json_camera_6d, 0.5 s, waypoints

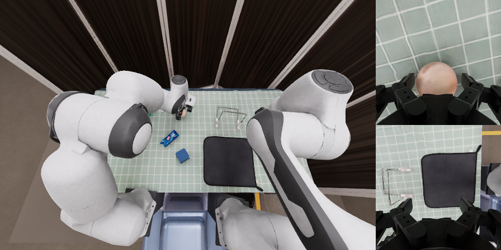R 272 33 566, 1 36 93, -9 93 -36, 85. L -45 -79 934, -1 39 92, -26 89 -38, 82. Camera 858, 1 -39 -92
{"right": {"position": [0.272, 0.033, 0.566], "rotation": [0.996, 0.085, -0.040, -0.094, 0.930, -0.356], "gripper": 0.085}, "left": {"position": [-0.045, -0.079, 0.934], "rotation": [0.966, 0.243, -0.092, -0.259, 0.888, -0.379], "gripper": 0.082}}

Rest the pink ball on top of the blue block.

{"right": {"position": [0.272, 0.033, 0.566], "rotation": [0.996, 0.085, -0.040, -0.094, 0.930, -0.356], "gripper": 0.085}, "left": {"position": [-0.045, -0.080, 0.935], "rotation": [0.967, 0.239, -0.090, -0.255, 0.889, -0.380], "gripper": 0.016}}
